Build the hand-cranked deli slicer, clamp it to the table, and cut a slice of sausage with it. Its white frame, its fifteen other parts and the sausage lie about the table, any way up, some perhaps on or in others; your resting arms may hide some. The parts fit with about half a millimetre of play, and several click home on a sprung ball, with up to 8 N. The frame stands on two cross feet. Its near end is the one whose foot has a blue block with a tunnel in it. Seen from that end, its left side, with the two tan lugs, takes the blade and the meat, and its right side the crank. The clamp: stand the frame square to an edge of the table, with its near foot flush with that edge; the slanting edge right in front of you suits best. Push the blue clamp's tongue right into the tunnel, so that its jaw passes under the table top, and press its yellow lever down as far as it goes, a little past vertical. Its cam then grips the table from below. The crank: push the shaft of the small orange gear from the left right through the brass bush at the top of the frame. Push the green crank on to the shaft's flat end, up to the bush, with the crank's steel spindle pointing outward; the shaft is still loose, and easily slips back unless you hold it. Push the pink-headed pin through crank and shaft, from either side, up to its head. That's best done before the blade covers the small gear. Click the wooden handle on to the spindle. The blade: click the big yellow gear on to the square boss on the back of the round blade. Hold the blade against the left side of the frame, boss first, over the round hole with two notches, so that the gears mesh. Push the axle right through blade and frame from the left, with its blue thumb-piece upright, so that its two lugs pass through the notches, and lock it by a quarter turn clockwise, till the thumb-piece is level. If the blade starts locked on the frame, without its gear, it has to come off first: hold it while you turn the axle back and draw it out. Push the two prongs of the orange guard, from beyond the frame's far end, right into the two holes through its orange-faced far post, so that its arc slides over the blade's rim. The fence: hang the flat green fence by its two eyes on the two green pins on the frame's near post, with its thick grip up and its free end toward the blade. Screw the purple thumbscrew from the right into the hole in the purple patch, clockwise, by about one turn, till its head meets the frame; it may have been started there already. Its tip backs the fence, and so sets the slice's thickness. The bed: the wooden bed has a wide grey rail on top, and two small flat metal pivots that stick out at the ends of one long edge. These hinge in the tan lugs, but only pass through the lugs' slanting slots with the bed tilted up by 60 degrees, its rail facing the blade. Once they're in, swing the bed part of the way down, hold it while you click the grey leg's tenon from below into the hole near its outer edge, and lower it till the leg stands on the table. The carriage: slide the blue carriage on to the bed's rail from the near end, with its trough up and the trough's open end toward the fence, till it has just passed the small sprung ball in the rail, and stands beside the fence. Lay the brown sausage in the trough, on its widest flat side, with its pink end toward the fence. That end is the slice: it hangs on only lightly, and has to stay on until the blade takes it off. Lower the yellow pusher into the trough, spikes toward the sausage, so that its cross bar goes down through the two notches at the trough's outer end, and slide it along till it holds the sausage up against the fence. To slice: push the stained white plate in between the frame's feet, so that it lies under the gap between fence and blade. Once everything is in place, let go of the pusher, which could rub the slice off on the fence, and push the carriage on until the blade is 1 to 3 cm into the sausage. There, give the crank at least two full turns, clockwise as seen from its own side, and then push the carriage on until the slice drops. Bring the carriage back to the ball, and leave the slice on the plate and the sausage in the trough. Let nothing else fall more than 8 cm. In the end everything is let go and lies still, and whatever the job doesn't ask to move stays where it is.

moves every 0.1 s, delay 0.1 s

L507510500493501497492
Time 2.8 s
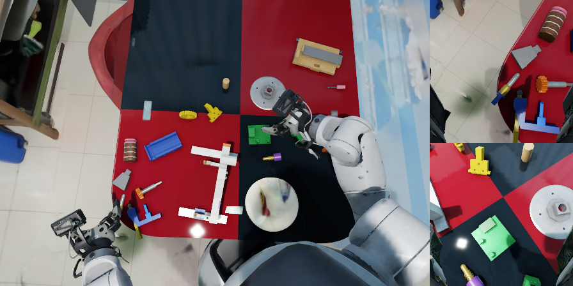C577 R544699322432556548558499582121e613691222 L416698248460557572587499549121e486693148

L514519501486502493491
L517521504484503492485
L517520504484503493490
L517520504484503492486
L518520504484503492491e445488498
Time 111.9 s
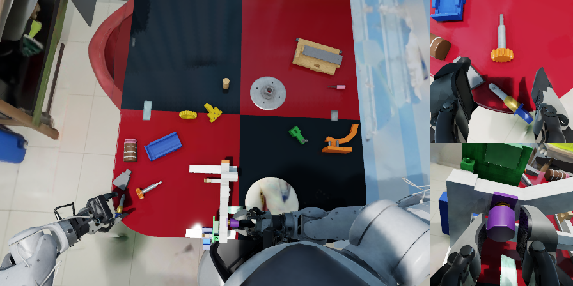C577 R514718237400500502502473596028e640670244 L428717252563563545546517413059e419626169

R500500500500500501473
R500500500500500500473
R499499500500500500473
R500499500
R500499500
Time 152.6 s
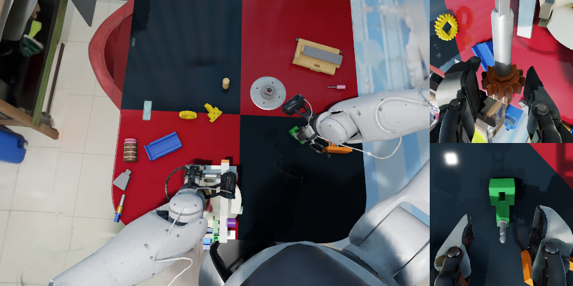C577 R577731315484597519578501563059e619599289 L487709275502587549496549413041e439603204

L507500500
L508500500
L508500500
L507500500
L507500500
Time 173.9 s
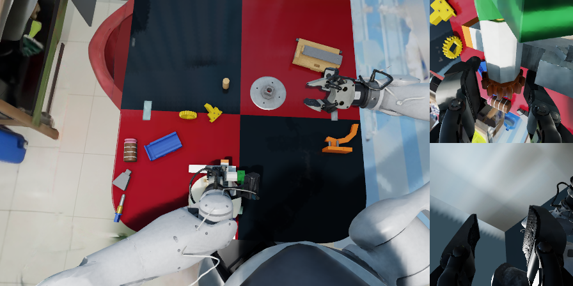C577 R563671324400500504497566425047e635606279 L502709274500587549497549413042e446606212

hold
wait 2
R499499499e500498499
R497499495501497499500e500498500
R493498490503494498500e499497500
R489497486505491498500e499497500
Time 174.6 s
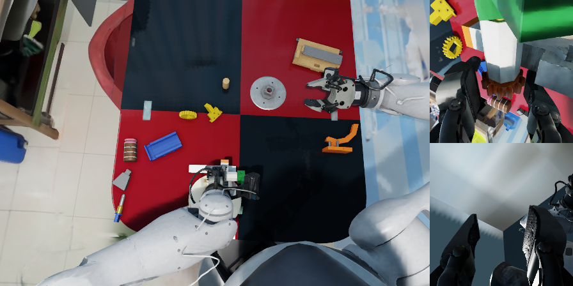C577 R561671322400501499501568426047e635606279 L502709274500587549497549413042e446606212

R487497481506489497500e499497500
R486497478508486497500e499497499
R486496475510484497500e499497500
R487497473511483496500e499496499
R489499471513481495500e499495499
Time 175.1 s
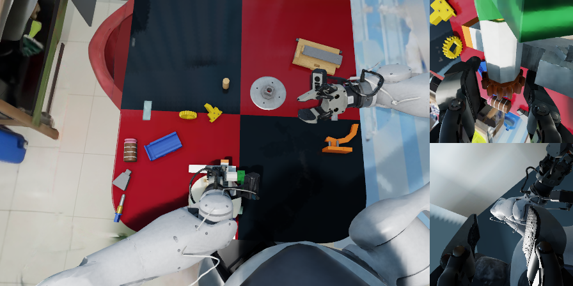C577 R555671310404510474524577440047e634604279 L502709274500587549497549413042e446606212

R491500471515479494500e498495499
R494503472516478494500e498494500
R497504475518478494500e498494499
R501508478519478493500e498494499
R504508482521477493500e498494499
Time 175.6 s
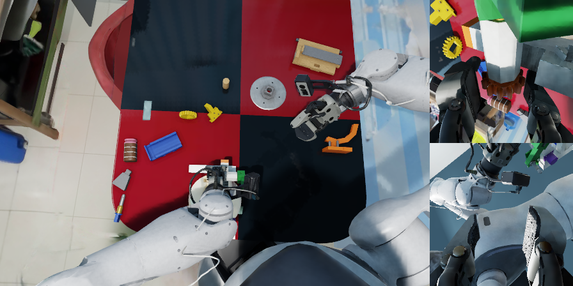C577 R554674296421531447549584476047e634602279 L502709274500587549497549413042e446606212

R506509488522477493500e498494499
R508509495523478493500e498494498
R510510502524478492500e498493498
R511508509525478492500e498493498
R510506515526479493500e498493498
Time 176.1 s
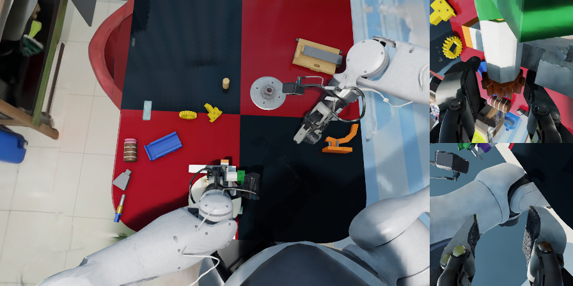C577 R561681294456569442560570539047e633599278 L502709274500587549497549413042e446606212

R509504520525480493500e498494498
R508500525525481493500e498494498
R506497529525483494500e498494498
R504493530523484495500e499494498
R502489531522485495500e499495498
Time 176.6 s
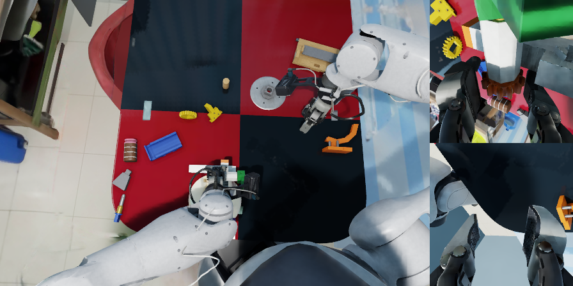C577 R565682306481592466549539578047e632597277 L502709274500587549497549413042e446606212

R500488531521486495500e499496498
R498486528519488496500e499496498
R497486525517490496500e499496498
R497486522515491497500e499496498
R497487517511493498500e499497498
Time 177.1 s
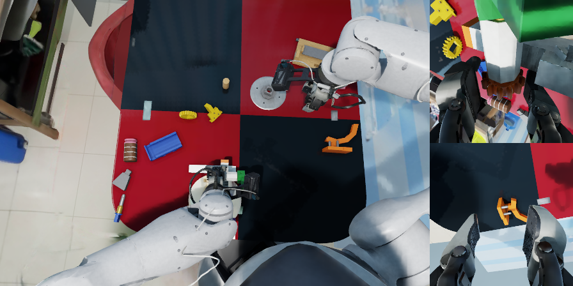C577 R566677321493600497532505595047e631595277 L502709274500587549497549413042e446606212

R498490512508495499500e500498499
R498493507505497499500e500499499
R498497503e499499500
hold
hold
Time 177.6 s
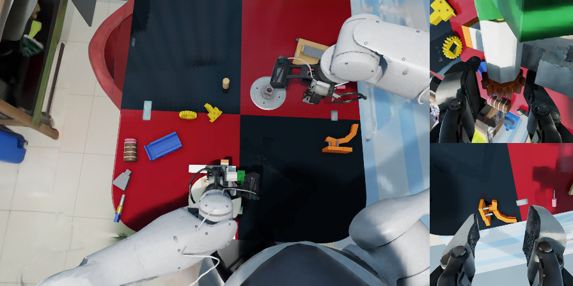C577 R565673325495600507526495597047e631594277 L502709274500587549497549413042e446606212

hold
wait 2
R509510506499500498500
R518520513499499496500
R521526513498499495500e490495507
R521527512497499494500e487493508
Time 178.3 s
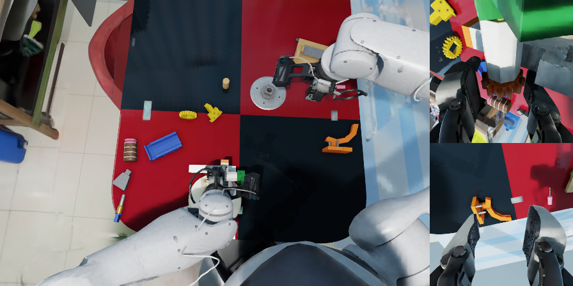C577 R570679330498600506524494597047e630595278 L502709274500587549497549413042e446606212

R525527514497499493500
R522526514497499494500
R521527513497499494505
R521527513497499495505
R520527513497499495500
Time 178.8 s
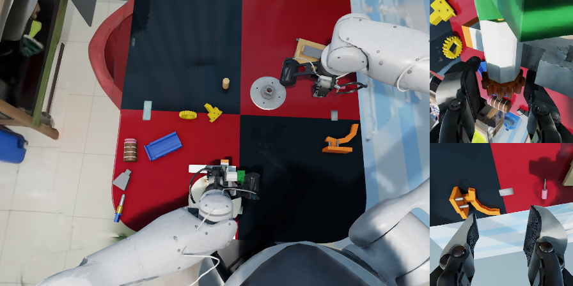C577 R581692337510599503520495598051e625596284 L502709274500587549497549413042e446606212

R520526513498499495500e490509513
R521527513498498495500
R522526513497499494500
R521526513497499494500
R522527514498499494500
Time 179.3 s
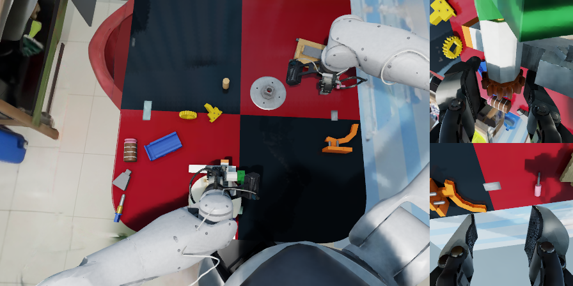C577 R591704345519598500517496599051e620601290 L502709274500587549497549413042e446606212

R522526513498499494500
R522526513498498494506
R522526514498498494506
R522525513497499494500
R522525513497499494500
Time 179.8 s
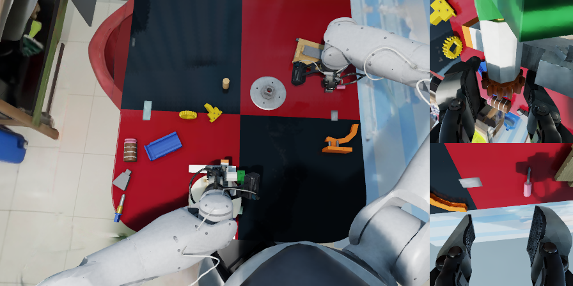C577 R601716353528596498514498599057e612608297 L502709274500587549497549413042e446606212

R522526514498498494500
R521524512498499494500
R514515507499499496500
R511512506499499497500
R510512506499499497500
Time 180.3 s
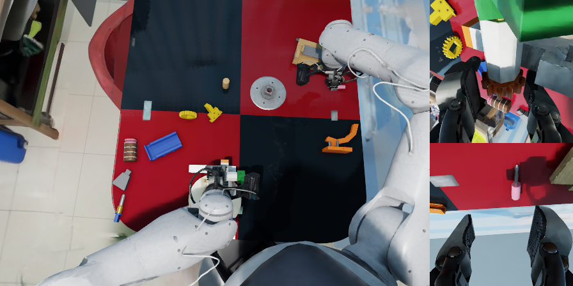C577 R609726358535594496511500599057e604616302 L502709274500587549497549413042e446606212

R511512506499500497500
R508510505499499497500
R507508504
R505506503
R505505502499500499500
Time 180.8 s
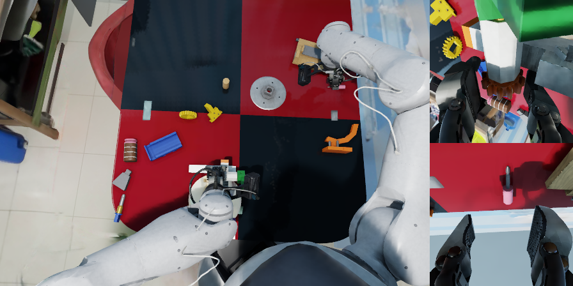C577 R613730361538592496510500599057e600621304 L502709274500587549497549413042e446606212

R504504502
R503504502500500499500
R503504502
R503504502499500499500
R502503501
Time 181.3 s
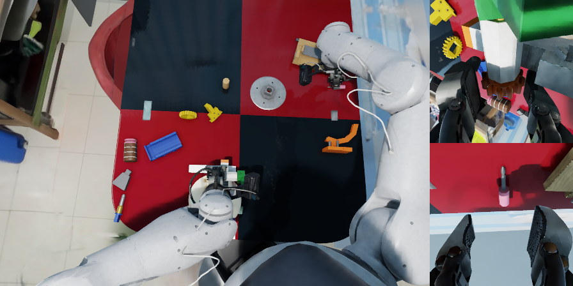C577 R615732362540592495510501600057e598623304 L502709274500587549497549413042e446606212

hold
hold
hold
hold
R508505499500499500483
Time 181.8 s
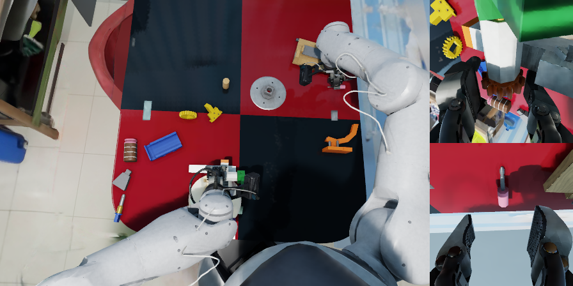C577 R615733362540592495510501600057e598625304 L502709274500587549497549413042e446606212

R517510498501498500483
R523514496500499500486
R520515495499500500495
R517512497
R513510498
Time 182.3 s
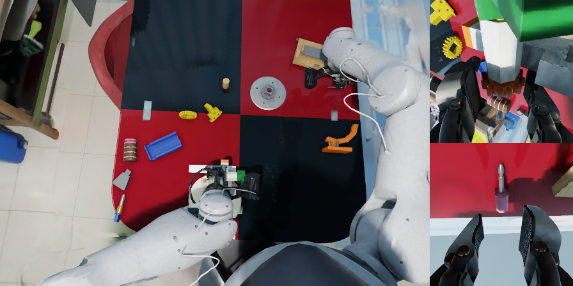C577 R622739362539592496507501600037e599628304 L502709274500587549497549413042e446606212

R509509499500499500500
R507508499
R506507499
R505506499
R504505499
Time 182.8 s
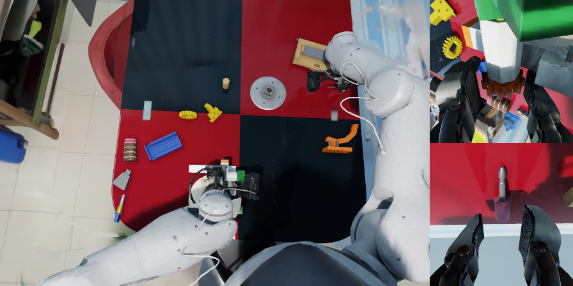C577 R625742361539592496507501600037e599632304 L502709274500587549497549413042e446606212

R503505500
R503505501
R502504500
R501502500
hold
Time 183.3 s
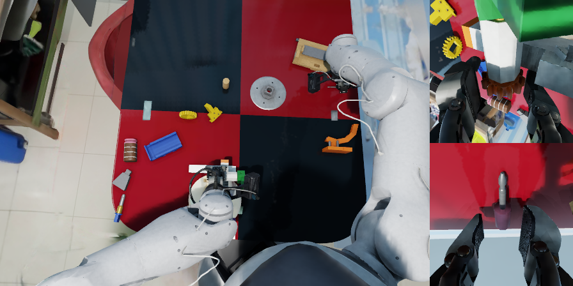C577 R626744361539592496507501600037e599634304 L502709274500587549497549413042e446606212

hold
hold
R500500500500500500463
R500500500500500500463
R500500500500500500477
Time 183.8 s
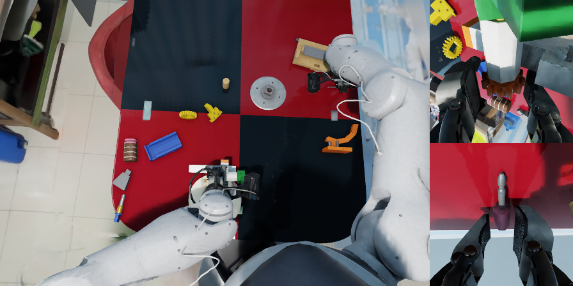C577 R626744361539592497507501600019e599633304 L502709274500587549497549413042e446606212

R500500500500500500487
R500500500500500500487
R500500500500500500487
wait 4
R497478496500501501490
R493457492499502502490
R483466486498504508490
R475486479498505512490
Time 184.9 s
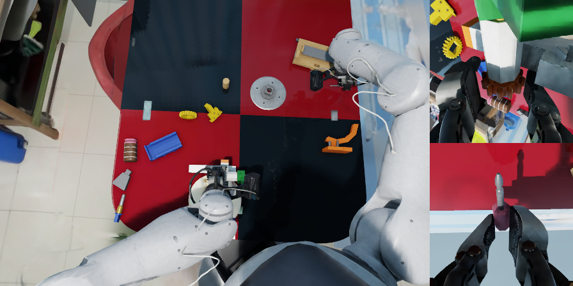C577 R623734358536593494509503600014e605624302 L502709274500587549497549413042e446606212

R475495473497505512490
R474497473496505512490
R473497474496505512490
R475498473497505511490
R475498473497505511490
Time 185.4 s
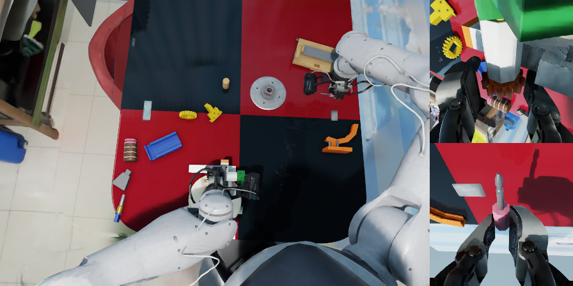C577 R610732345516598486516512598014e616617297 L502709274500587549497549413042e446606212

R473498472496505512490e518495489
R473498474496505512490e517497489
R474498473496505512490
R474498473497506512490
R473498473497505512490
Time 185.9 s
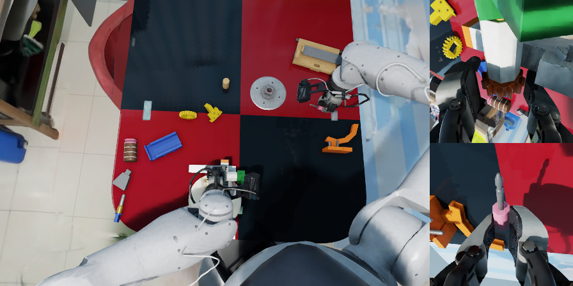C577 R597731331494597478522522595014e625616291 L502709274500587549497549413042e446606212

R471497473496505512490
R471497473496505512490
R473498474497505511490
R475498473496505511490
R475497473496504511490
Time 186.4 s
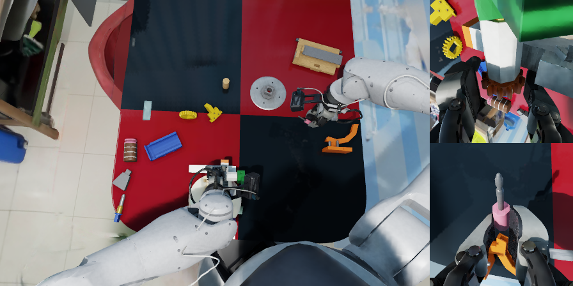C577 R583730317471592474524534591014e630615287 L502709274500587549497549413042e446606212

R476497473496504510490
R475497473496504510490
R475497472496504511490
R475498472496505511490
R476498472496505510490
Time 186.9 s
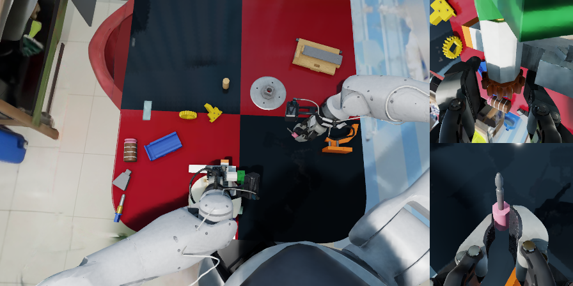C577 R570729304451582471524545586014e631613286 L502709274500587549497549413042e446606212

R475498472496504510490
R475498471496504511490
R474498471496504511490
R474498470496505511490
R474498471496505511490
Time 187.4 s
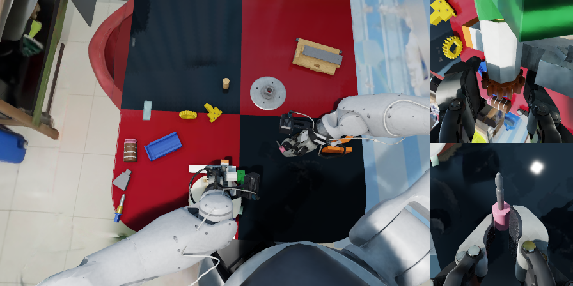C577 R557728291434569472522554581014e633616285 L502709274500587549497549413042e446606212

R475498470495504511490
R474498470495504511490
R474499469495505511490
R474498469495505511490
R474498469495504511490
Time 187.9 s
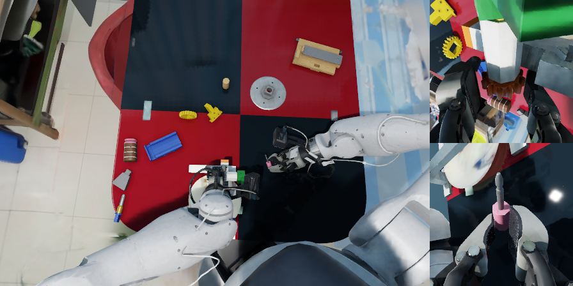C577 R544726278419553474517563576014e635625283 L502709274500587549497549413042e446606212

R474498469495504511490
R474498469495505511490
R474498469495505512490
R473497469495505512490
R475498472495505511490
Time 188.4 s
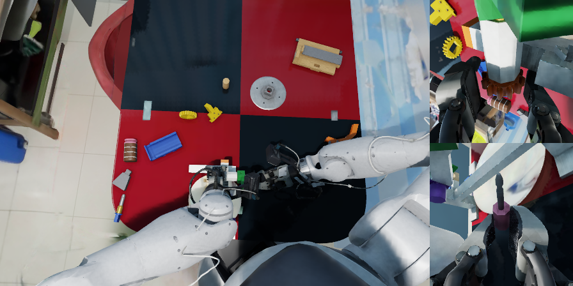C577 R531725264409534478509570570014e638640278 L502709274500587549497549413042e446606212

R478498476496504509490
R482499480497503507490
R486499484497503506490
R489500487497503505490
R493500491498501503490
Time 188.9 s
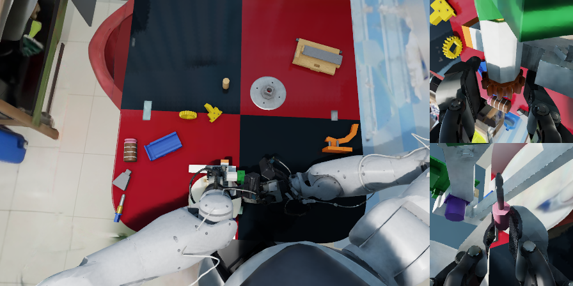C577 R523724255404521482504575566014e638652272 L502709274500587549497549413042e446606212

R491492498498501504490e497505501
R488484503498502505490
R491488503499501503490
R497495501
hold
